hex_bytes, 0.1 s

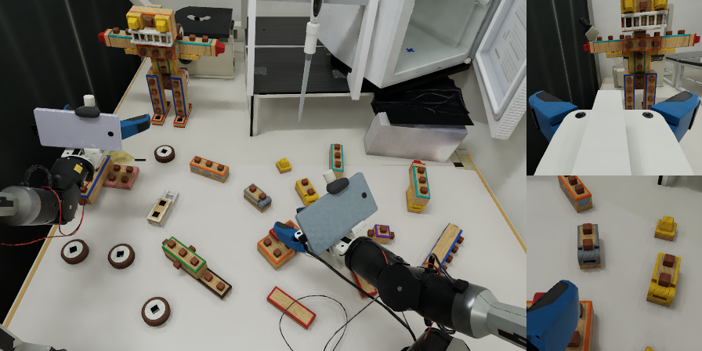R 82 601 413, -49 48 72, 81 -5 59, 43. L -316 531 650, 4 0 100, 100 7 -4, 143. Camera 705, 4 75 66, 100 -5 0

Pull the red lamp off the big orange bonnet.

7EF7E67FB8107FA7F8B44800800800800800800000
